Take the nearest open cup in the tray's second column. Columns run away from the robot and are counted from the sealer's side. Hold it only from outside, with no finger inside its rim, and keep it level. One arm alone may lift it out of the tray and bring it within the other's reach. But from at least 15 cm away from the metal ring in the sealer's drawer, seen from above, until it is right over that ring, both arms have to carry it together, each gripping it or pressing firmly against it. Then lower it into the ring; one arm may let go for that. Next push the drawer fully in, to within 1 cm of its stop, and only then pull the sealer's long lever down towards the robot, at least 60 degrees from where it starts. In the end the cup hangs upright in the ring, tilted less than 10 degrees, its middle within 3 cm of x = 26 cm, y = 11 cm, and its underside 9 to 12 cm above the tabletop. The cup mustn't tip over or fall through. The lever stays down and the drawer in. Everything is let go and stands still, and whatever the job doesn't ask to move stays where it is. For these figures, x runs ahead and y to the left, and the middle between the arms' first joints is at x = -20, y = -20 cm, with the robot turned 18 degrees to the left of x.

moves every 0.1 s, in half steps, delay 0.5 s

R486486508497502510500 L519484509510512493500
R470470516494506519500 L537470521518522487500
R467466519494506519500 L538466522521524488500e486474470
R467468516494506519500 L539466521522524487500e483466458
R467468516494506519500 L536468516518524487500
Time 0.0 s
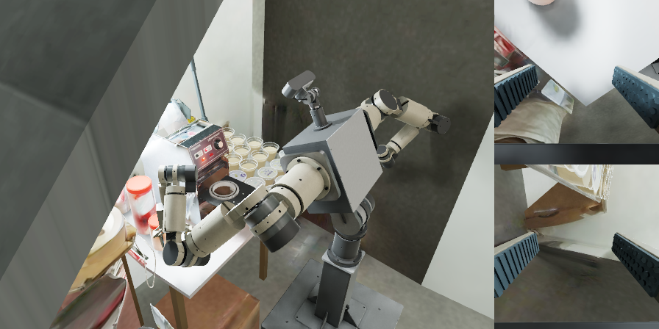C534 R588755654426537556468407520076e699696631 L426753485502600496598499521076e439714442

R468468518494504519500 L535468519518524487500
R468466518494506519500 L539466521520524486500e492482479
R467466519494506519500e490538475 L539466521520524486500e493480476
R467466519493506522500e488538476 L537466518520524486500
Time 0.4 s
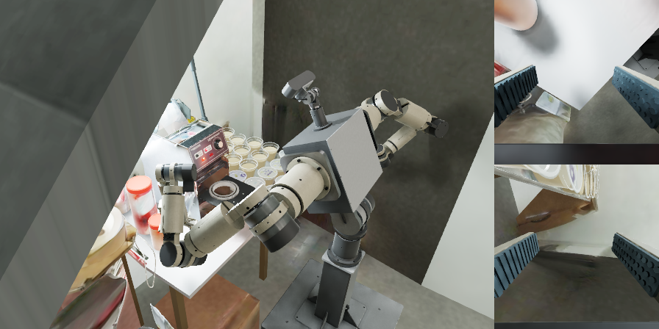C534 R582749657424530558481405524076e698700631 L434747489512599509599488504076e438711439

R469466519493506522500 L539466521522524487500
R467466519494506519500 L539466521521524488500
R467466519494506519500 L541466520520524486500
R467466516492506520500 L539466521521524485500
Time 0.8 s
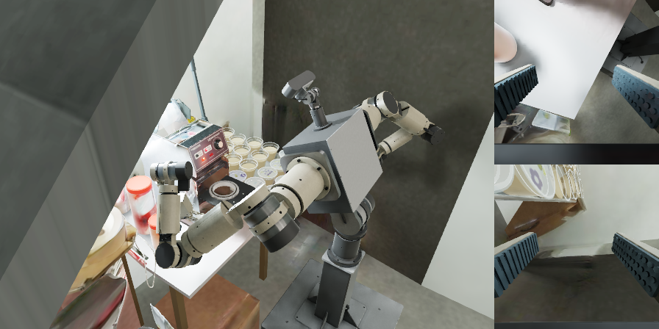C534 R574742661423522559496405530076e695707629 L443739494525595520596478482076e437708435

R466466517492506520500 L539466521521524485500e499498506
R466466517495506521500 L542464522520524486500e500498510
R467466519495506521500 L541464520521524488500
R468466518494506519500e461546479 L538466519521524488500
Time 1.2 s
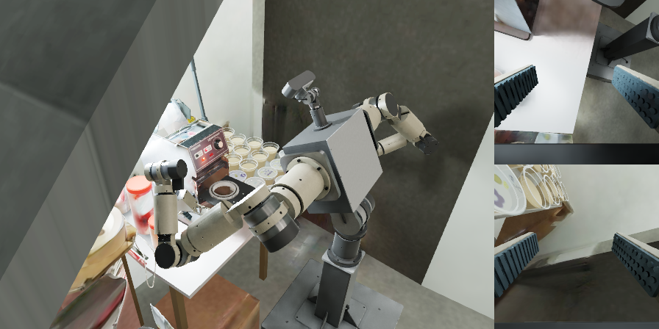C534 R567735665423513562512407535076e691716626 L452732498539587528588473460076e436707435

R470466516494506519500e457546477 L538468519520524486500
R468468518492506520500 L539466521520524486500
R467468516492504520500 L539466521520524486500
R468464518495504521500 L541464520521526485500
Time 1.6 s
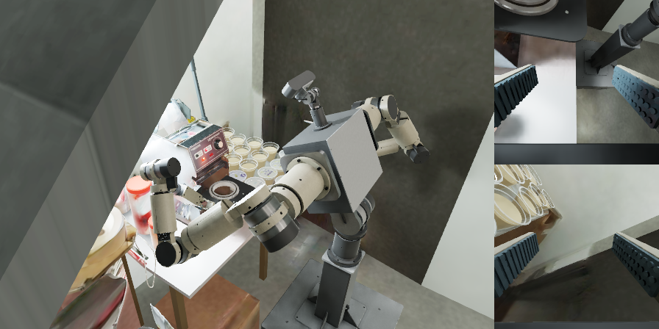C534 R560727669424504565528412538076e684726623 L461724503555577533575472440076e437708438

R468466518495506521500 L540464518522526487500
R480480509495504511500 L522482511511514492500
R496496501 L504498502
hold
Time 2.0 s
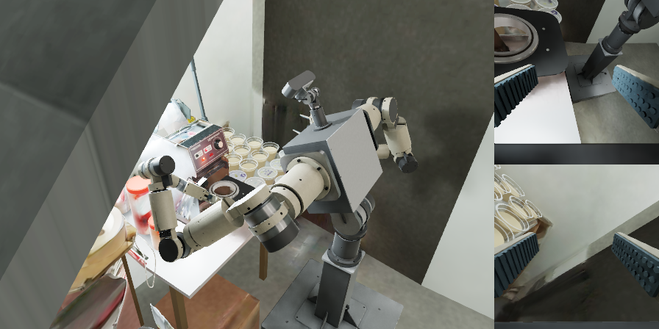C534 R553720672427497568542420541076e674736620 L470716508568565532559476423076e438709444

hold
hold
R500504503497502502500e494504499
R494518509486506508500e477512495
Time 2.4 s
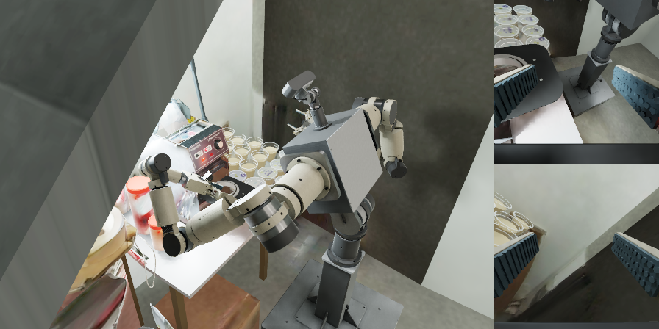C534 R548715675430492571552426543076e665742619 L476711511578556530546481413076e439710450

R485536510469510512500e455522488
R475554503457514516500e434530483
R463570489447514518500e415532480
R444582466441512517500e402528476
R429586438438510512500e386522473
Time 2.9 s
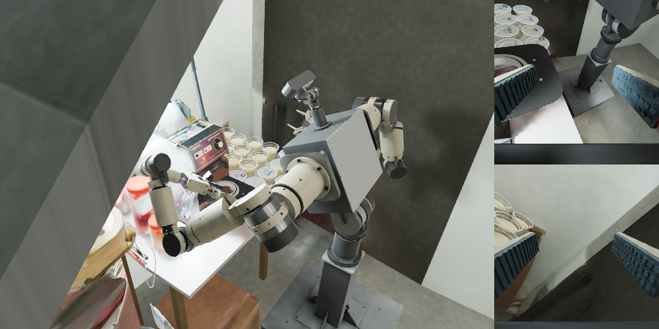C534 R548716676431493572554428544076e663743619 L476711511578556529546481413076e439710450

R417580407437504508500e377512472
R410562380442498502500e377500472
R415544362449494497500e377490472
R426526354455490492500e386480470
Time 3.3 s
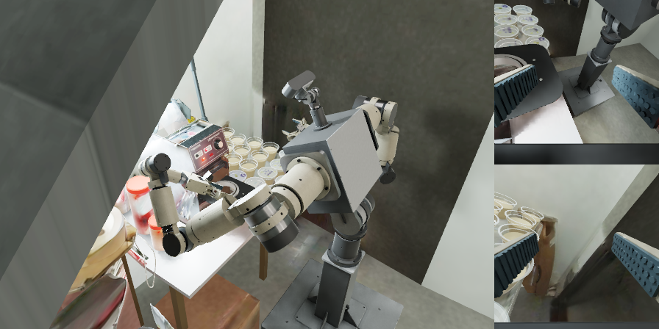C534 R541731675439513578566454560076e647748615 L476711511578556529546481413076e439710450

R442510360468488489500e399472471
R459496372476488487500e414470472
R475488395485488489500e432470477
R486486424490490493500e452476485
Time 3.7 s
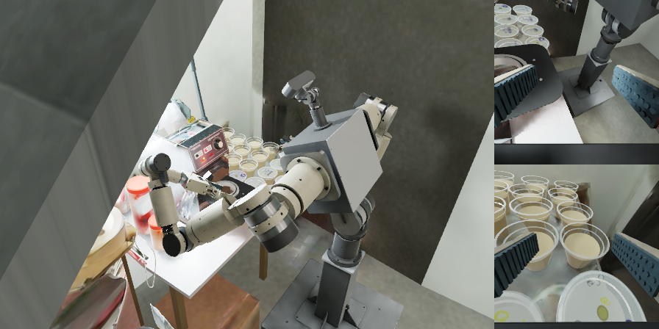C534 R524748652441547565569488571076e621750609 L476711511578556529546481413076e439710450

R493490459495494496500e473486490
R498496487e489494495
hold
hold
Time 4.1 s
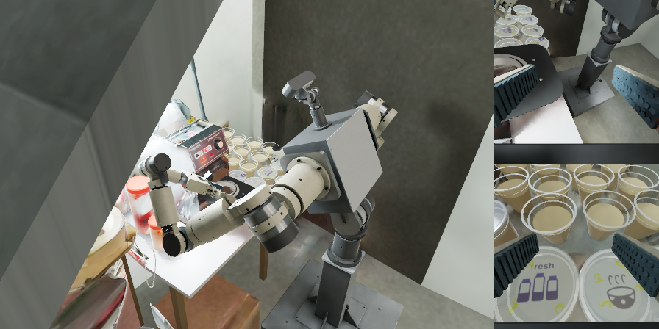C534 R513751623442566547562499578076e601745603 L476711511578556529546481413076e439710450

hold
hold
R491506504
R483514510
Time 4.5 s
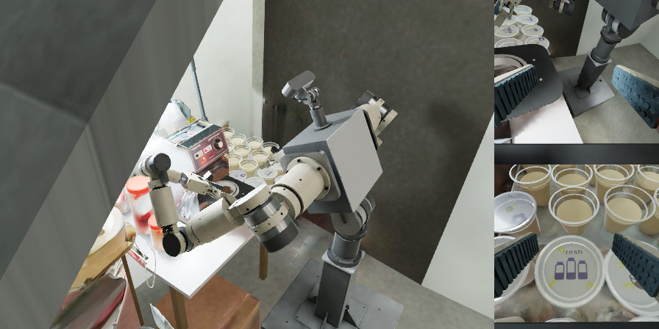C534 R512749615442569542559500581076e595742601 L476711511578556529546481413076e439710450

R482516513
R487510509e487496526
R487512509e486496529
R482514513
R482516513
R486512512
R488512511
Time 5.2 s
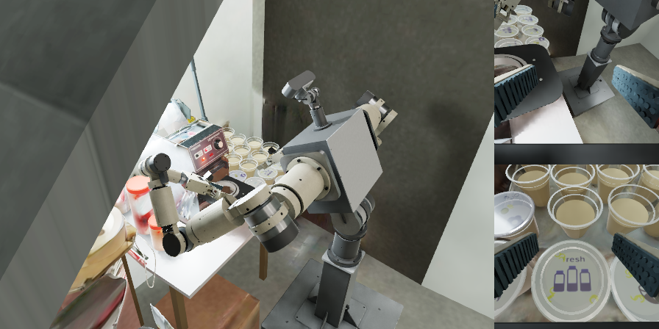C534 R509752616442569542559500581076e595742602 L476711511578556529546481413076e439710450

R485516510
R486516512e493496517
R488514511e493496517
R487512509
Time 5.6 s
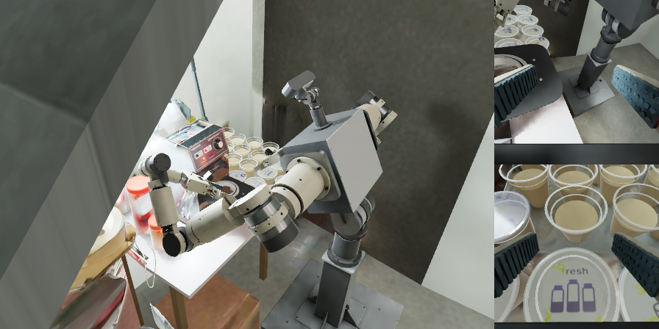C534 R505755619442569542559500581076e594742608 L476711511578556529546481413076e439710450

R489512508
R491512509
R493510507
R493508507
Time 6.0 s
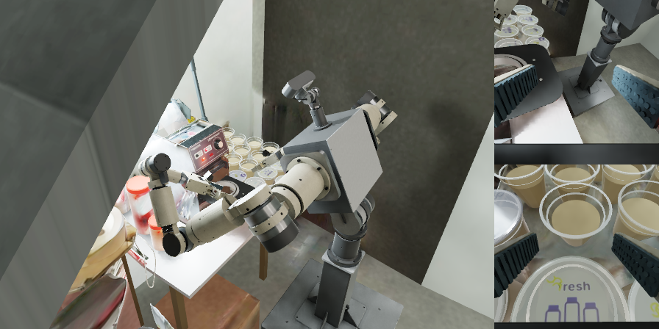C534 R502758621442569542559501581076e593742610 L476711511578556529546481413076e439710450

R493508505
R495508503
R496506505
R496506505
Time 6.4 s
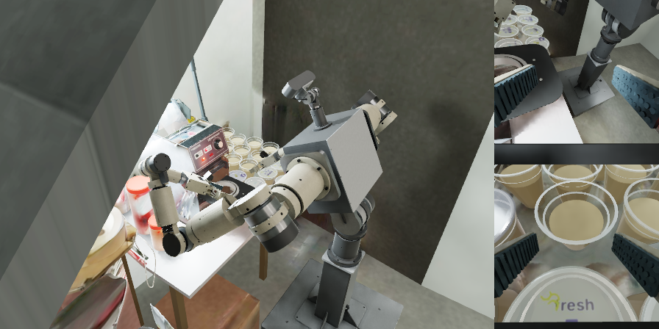C534 R500761623442569542559500581076e593742612 L476711511578556529546481413076e439710450

R495506503
R495504503
R495504503
R496504505
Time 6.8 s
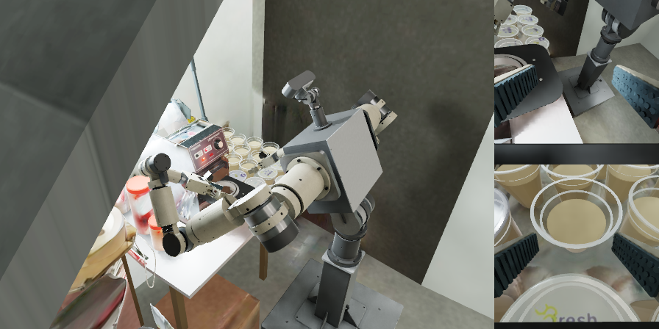C534 R498762624442569542559500581076e593742613 L476711511578556529546481413076e439710450

R498504504
R497504502
R497504502
R498504501
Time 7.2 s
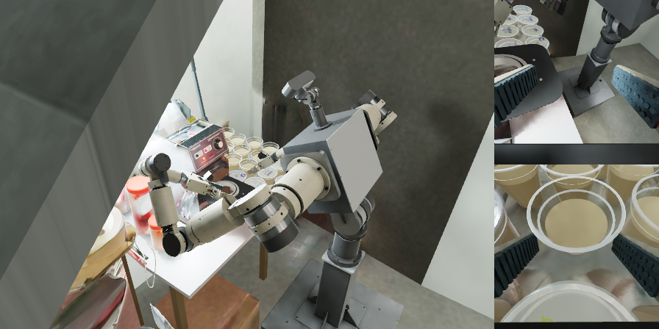C534 R497764624442569542559500581076e593742613 L476711511578556529546481413076e439710450

R498502501
R498502504
R498504504
R497504502
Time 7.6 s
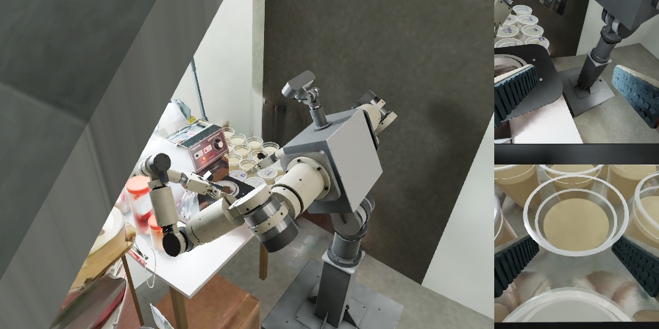C534 R497764625442569542559500581076e593742614 L476711511578556529546481413076e439710450

R497504502
R497502502
R497502502
hold
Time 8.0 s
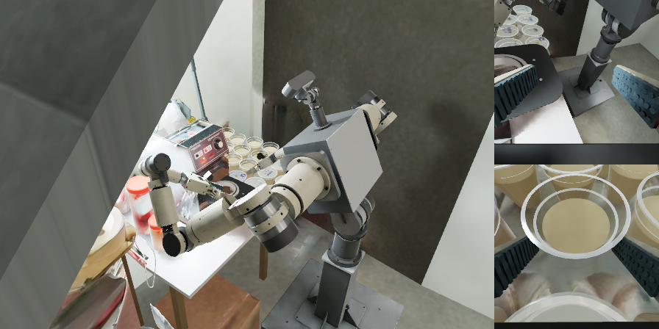C534 R496765625442569542559500581076e593742614 L476711511578556529546481413076e439710450

hold
hold
hold
R500500500500500497479
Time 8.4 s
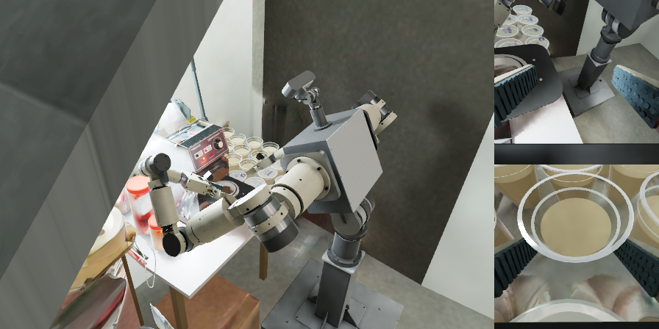C534 R495766626442569542559500581076e593742614 L476711511578556529546481413076e439710450

R500500500500500497479
R500500500500500500484
R501500502500500500485
R500500500500500500485
R500484500
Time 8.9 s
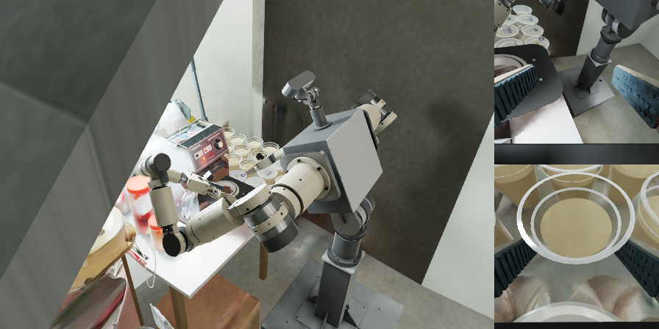C534 R495766626442570542559500581074e593742614 L476711511578556529546481413076e439710450

R500464500
R499446498500496500490
R500434500500492500490
R500426497500482500490
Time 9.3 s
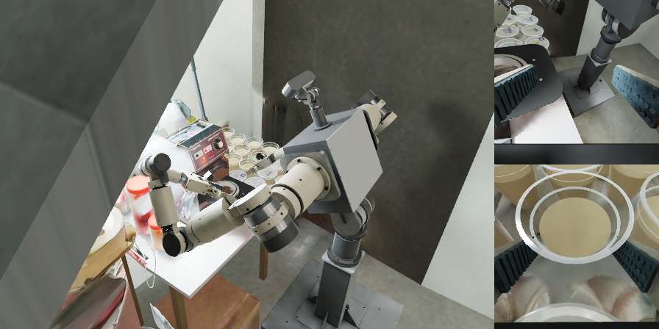C534 R495766626442570542559500581071e592741614 L476711511578556529546481413076e439710450

R503422493500472500490
R507432485500470503490
R508440477500468503490e488492504
R512450472500468500490e486492498
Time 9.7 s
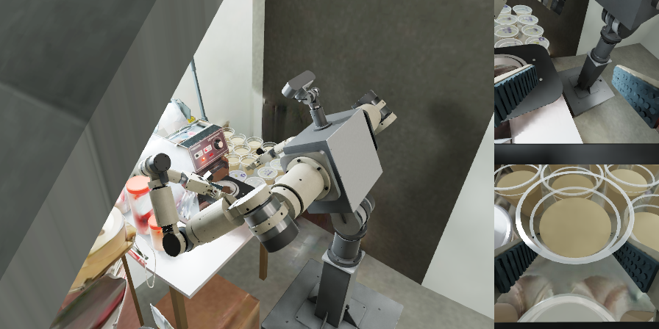C534 R496757626442570541557499582071e589739615 L476711511578556529546481413076e439710450

R513456466500468500490
R511462468500472500490
R510470469498474501490
R507474475500480503490
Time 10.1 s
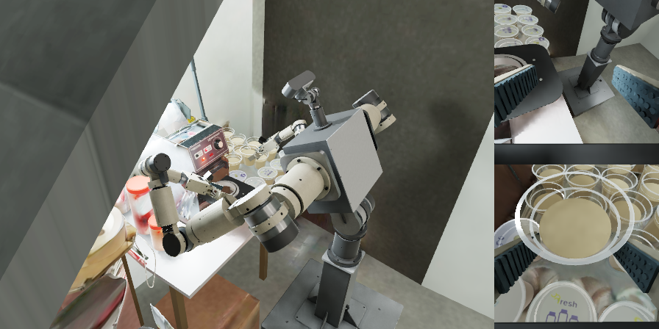C534 R497742623434570528539500592072e584736618 L476711511578556529546481413076e439710450

R507478483501488502490
R503488490500494500490e492494499
R499496498
hold
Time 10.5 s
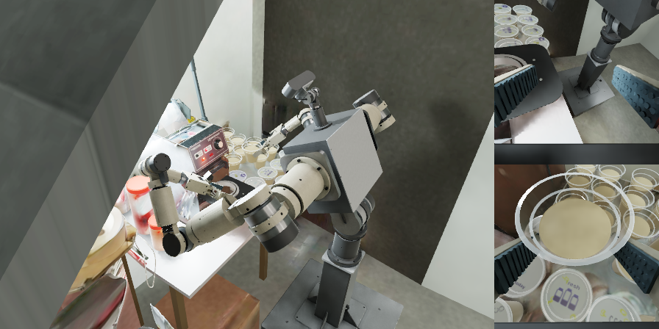C534 R500733616430570511516500599072e581734619 L476711511578556529546481413076e439710450

hold
hold
L503502508e501504502
L510514525502496499500e510516510
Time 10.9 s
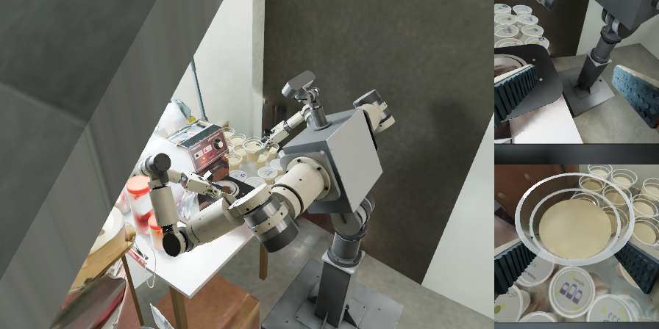C534 R501729613429570506508500600072e579732619 L476711511578556529546481413076e439710450

L519528548504492495500e522534517
L530538570504490492500e531546527
L538546586506488491500e544554535
L548550599509486489500e555562537
L556550607512484489500e569568539
L561546611515482490500e579566539
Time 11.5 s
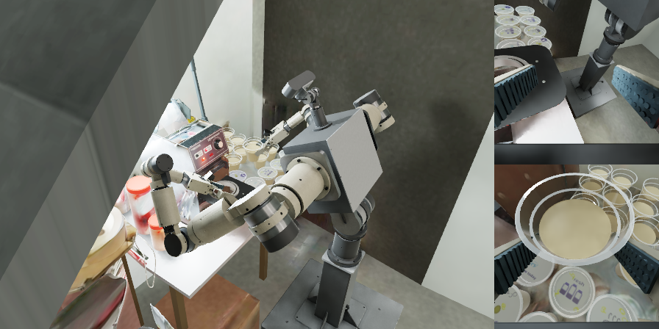C534 R501729613429570506508500600072e579732619 L478713515577555532548482414076e441713452

L562536615517480490500e588564538
L560522609520478491500e594556536
L554506604523476491500e598550531
L544494596521476492500e598538531
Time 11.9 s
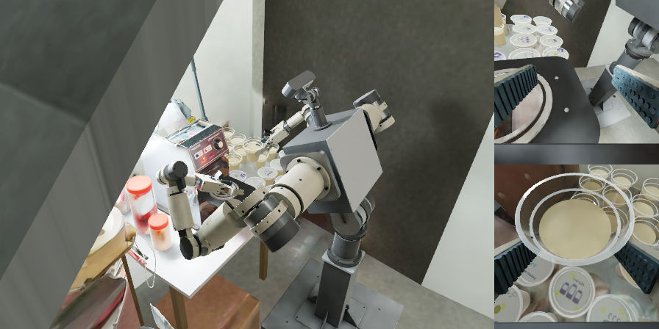C534 R501729613429570506508500600072e579732619 L486723536577547544556483419076e451725459

L532482587521476492500e593528527
L521474575520476493500e587520522
L513472560518476495500e576514517
L505472545517480496500e562508512
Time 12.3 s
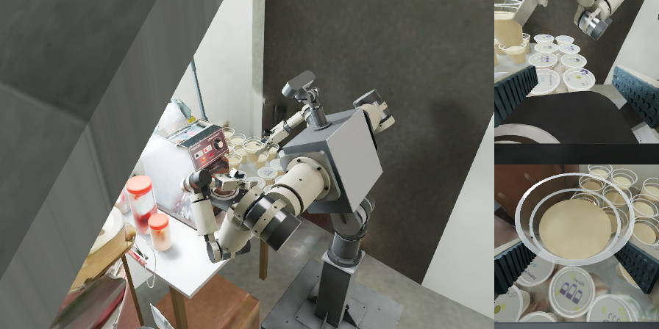C534 R501729613429570506508500600072e579732619 L497729558572536560567490426076e468737467

L499478530510486497500e544504510
L497486517506492498500e525500507
L499496506e510500503
hold
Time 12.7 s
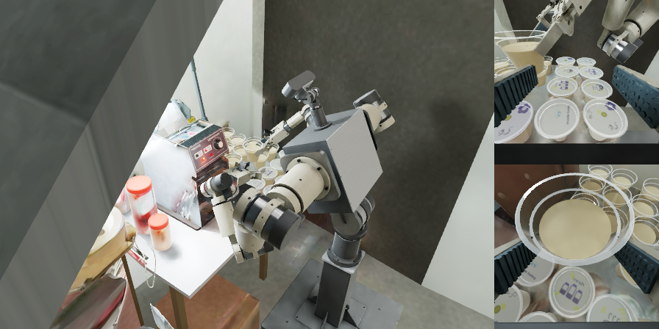C534 R501729613429570506508500600072e579732619 L504725580558519579581498442076e490744473

hold
hold
hold
L499506508497498500500e502498503
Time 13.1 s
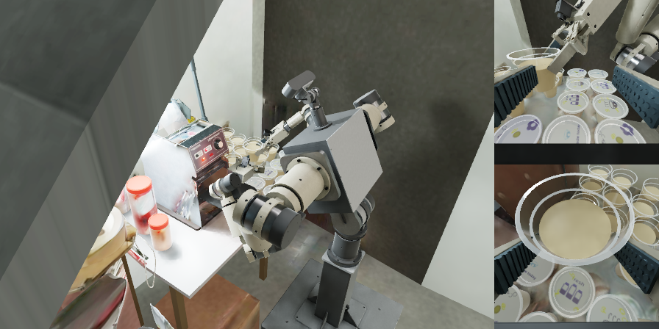C534 R501729613429570506508500600072e579732619 L504721586550512586586500449076e498745475

L495526528489492498500e501496509
L491548550480486499500e498494514
L489562564477482502500e494490519
L487564568478480503500e493488522
L488558562480482507500e495486523
L491546553485484510500e496486522
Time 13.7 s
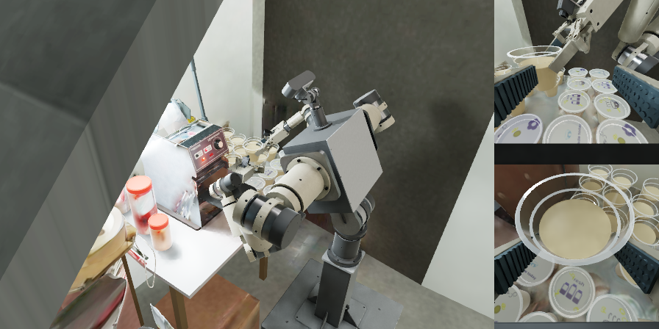C534 R501729613429570506508500600072e579732619 L503723588548514586587499451076e499745476

L496532542491488511500e497490517
L497518524496494508500e497494510
L499506508e500498503
hold
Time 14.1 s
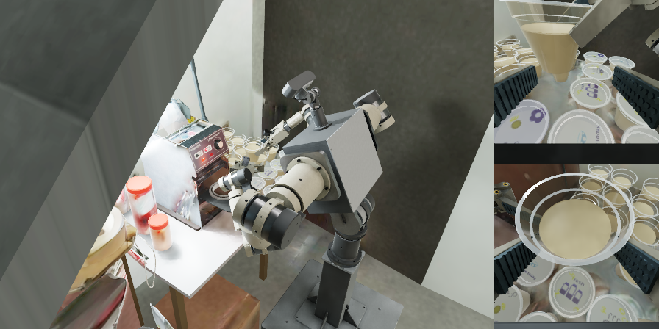C534 R501729613429570506508500600072e579732619 L500736602535530589593493465076e498743479

hold
hold
hold
L499490513508500497500
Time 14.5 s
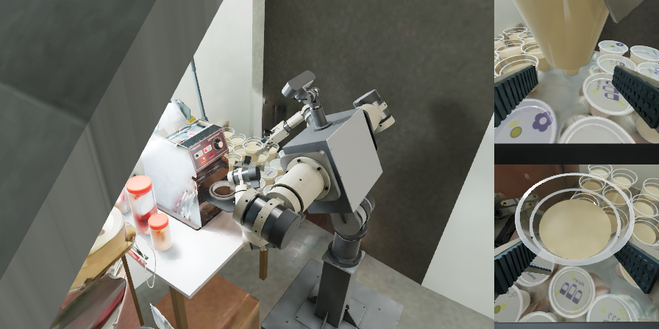C534 R501729613429570506508500600072e579732619 L499742609526537589596498473076e497741483

L500480524515500494500
L501484522511502495500e461498493
L498488518509502496500e445496492
L496492512509502499495
L499494508504502499495
L499496506502500499493
L500498500502500499493e485498496
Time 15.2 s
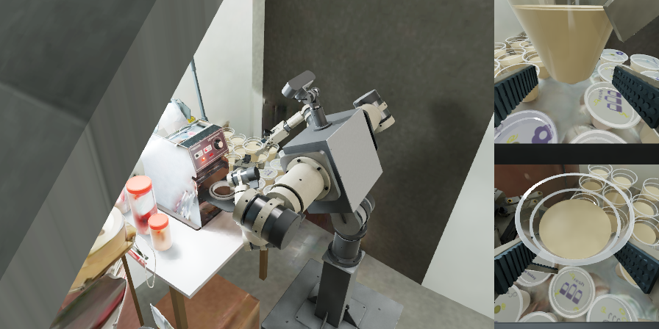C534 R501729613429570506508500600072e579732619 L499739613527530591596497472076e496740483

L500500500500500500493e484500494
L500502500498500501493
L500500500500500500493
L500500500500500500493
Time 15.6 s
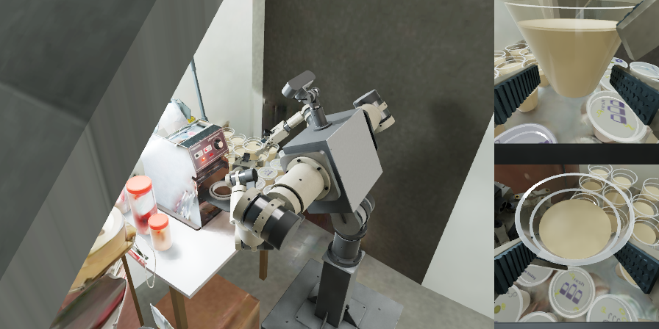C534 R501729613429570506508500600072e579732619 L499738615529525592596497471072e489740482

L500500500500500500493
L500500500500500500493
L500500500500500500495
L500500500500500500495
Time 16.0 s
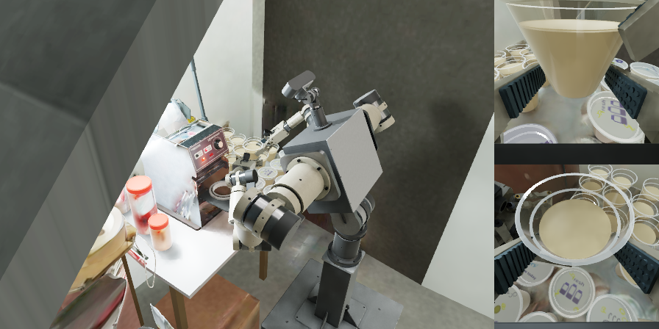C534 R501729613429570506508500600072e579732619 L499738615529524593596497471063e488739482

L500500500500500500507
hold
hold
hold
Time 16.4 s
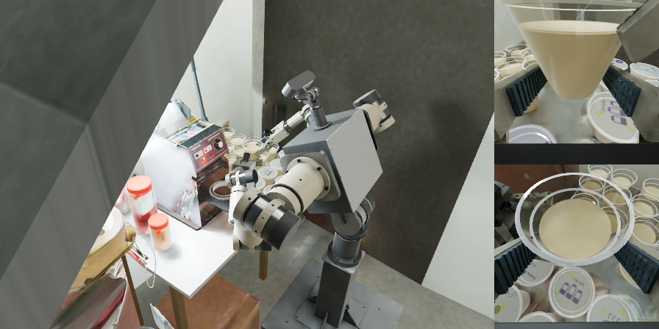C534 R501729613429570506508500600072e579732619 L499737615529524593596497471060e488739482

R500500500500500500514 L500500500500500500490
hold
hold
hold
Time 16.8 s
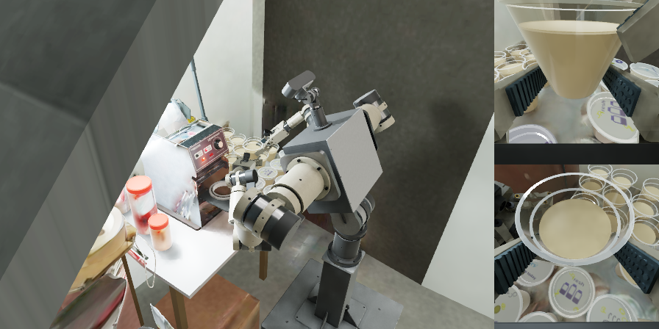C534 R501729613429570506508500600072e579732619 L499737615529524593596497471060e488739482

hold
hold
R509496499500500514500 L500498497
R517494496502500528500 L499498496
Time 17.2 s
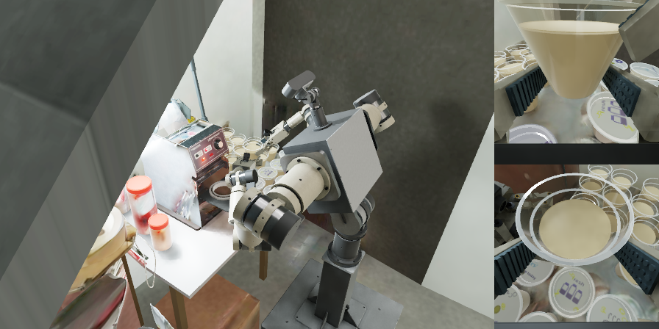C534 R501729613429570506508500600074e580733619 L499738615529524593596497471060e488739481

R512502496503500515500
R505502494502502516500e548526513 L497496495e477498492
R500492490502504530500e580540509 L496492491e473498490
R500498490505504531500 L495494489
R498496487505502531500 L496492488
R496498488502492530500 L496492488
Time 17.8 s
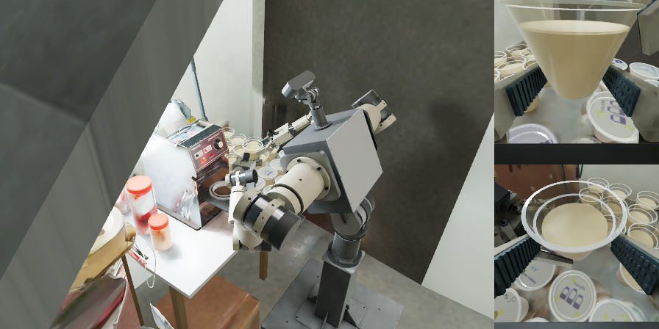C534 R502728612421561506508500600074e587738619 L499737615529524593596497471060e488739481

R497498492502484528500 L496492491
R501504502501480522500 L497492492
R498502501499474520500 L497494492
R496502505500472514500 L497496495
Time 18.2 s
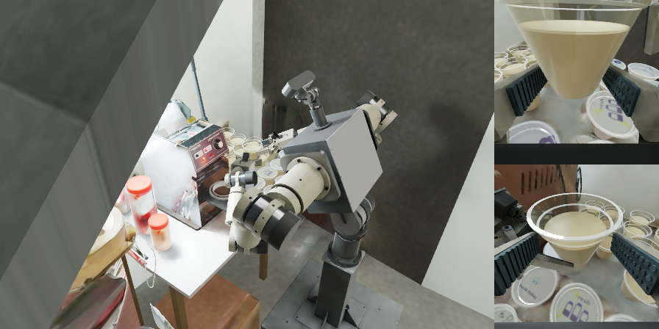C534 R502725610409540510510500599074e605746622 L498736613529524593596497471060e484740479

R495502506500470510500 L498496497
R496498508500476507500 L499498496
R497500510501484502500 Le489498495
R497500502501484502500 Le489498498
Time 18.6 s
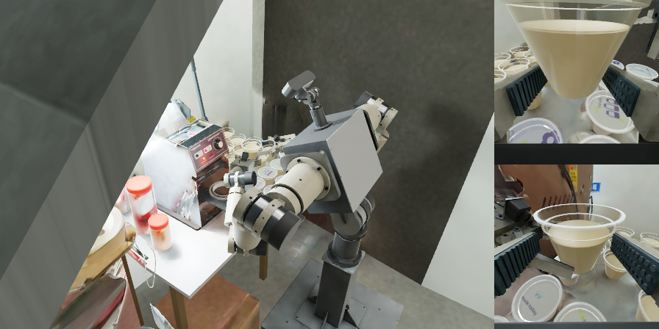C534 R500723607402519496496500600074e624747631 L497734611529524593596497471060e483740478

R497500502501484502500
R496502505500490500500
R495500503502492499500
R497500500502490499500
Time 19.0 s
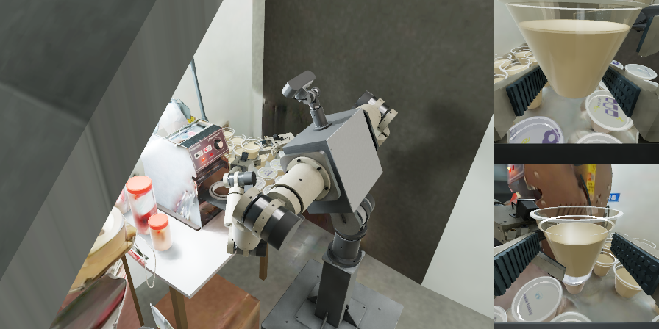C534 R500723608404512476475501597074e631741648 L497733610529524593596497471060e483740478

R496500501501490502500
R496502501501492502500
R496502501502492499500
R496500501502490499500
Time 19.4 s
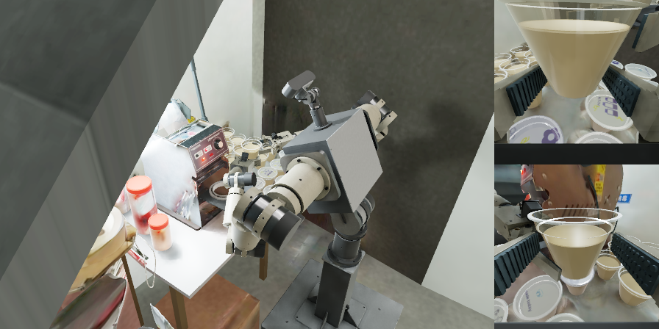C534 R499723608407511466466501594074e631734657 L497734610529524592596497471060e482740477

R497498502501492502500
hold
hold
hold
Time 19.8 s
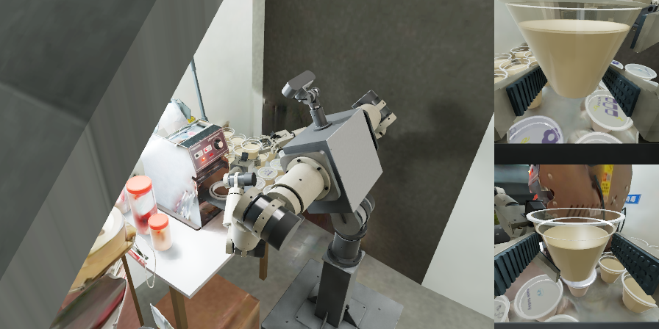C534 R498723608410511459459500591074e629729664 L497733610529524593596497471060e482740477

hold
R500500500500500500495
R500500500500500500495
R500500500500500500495
